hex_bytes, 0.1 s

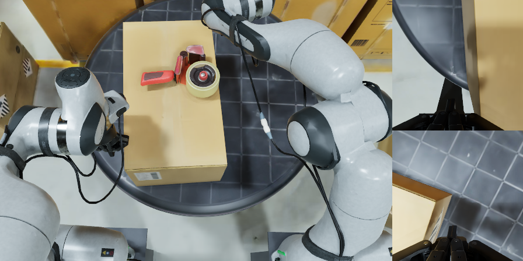R 94 965 708, -6 99 9, 92 2 40, 1. L -236 970 293, 2 99 -15, 100 -3 -2, 0. Camera 1179, 1 94 35, 100 -1 0

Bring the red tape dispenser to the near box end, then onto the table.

8037FA8017F8802801FD680180C8018017FE807FF4
